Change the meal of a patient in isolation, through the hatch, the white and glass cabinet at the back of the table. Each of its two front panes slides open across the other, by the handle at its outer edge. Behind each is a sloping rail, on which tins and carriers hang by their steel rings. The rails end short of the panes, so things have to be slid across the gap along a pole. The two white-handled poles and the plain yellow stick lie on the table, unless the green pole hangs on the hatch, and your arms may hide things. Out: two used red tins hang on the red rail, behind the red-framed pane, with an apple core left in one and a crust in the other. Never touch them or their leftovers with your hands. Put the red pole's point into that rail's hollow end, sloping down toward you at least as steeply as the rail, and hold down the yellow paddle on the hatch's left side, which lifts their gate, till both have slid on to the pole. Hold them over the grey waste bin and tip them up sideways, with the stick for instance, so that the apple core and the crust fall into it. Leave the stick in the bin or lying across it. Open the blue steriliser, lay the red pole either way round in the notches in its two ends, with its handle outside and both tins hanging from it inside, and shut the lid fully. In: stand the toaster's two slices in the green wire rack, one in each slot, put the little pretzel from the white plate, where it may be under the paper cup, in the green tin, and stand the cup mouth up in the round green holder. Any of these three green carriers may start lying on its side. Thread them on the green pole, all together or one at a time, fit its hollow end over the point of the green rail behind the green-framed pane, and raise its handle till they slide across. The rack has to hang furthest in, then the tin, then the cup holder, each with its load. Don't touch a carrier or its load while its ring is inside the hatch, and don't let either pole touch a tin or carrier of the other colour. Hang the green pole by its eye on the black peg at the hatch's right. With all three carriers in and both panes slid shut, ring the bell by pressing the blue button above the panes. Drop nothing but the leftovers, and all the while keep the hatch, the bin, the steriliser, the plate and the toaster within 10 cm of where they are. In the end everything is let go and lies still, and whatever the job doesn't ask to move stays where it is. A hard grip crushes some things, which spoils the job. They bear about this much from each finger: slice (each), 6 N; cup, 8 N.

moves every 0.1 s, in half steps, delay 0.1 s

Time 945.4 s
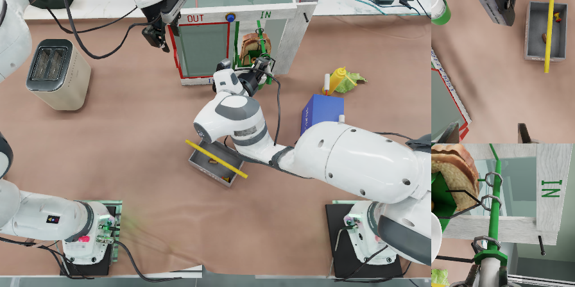C571 R544675383557523579516403517018e591607264 L468653381516598492457500410055e393595286

R502498502
R502500506
R502500510
R502500512
R502502514
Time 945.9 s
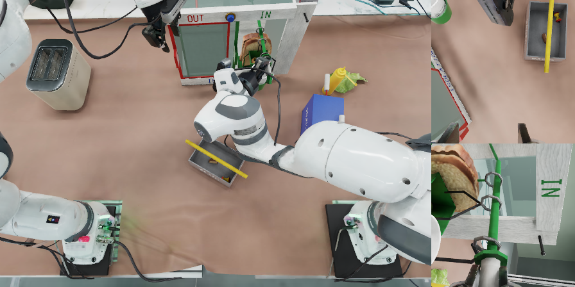C571 R544675383558523578516403517018e591607265 L468653381516598492457500410055e393595286

R500502514
R500504516
R500502518
R500502516
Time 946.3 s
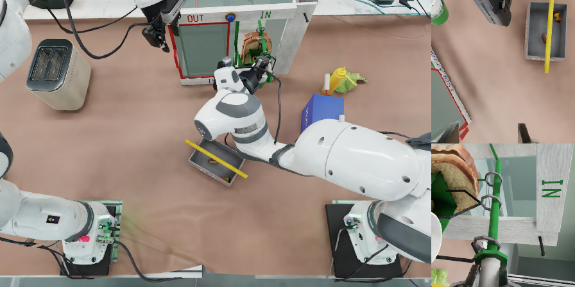C571 R545675384558524578516403518018e591607265 L468653381516598492457500410055e393595286

R500502512
R498502510
R498500508
R498500508
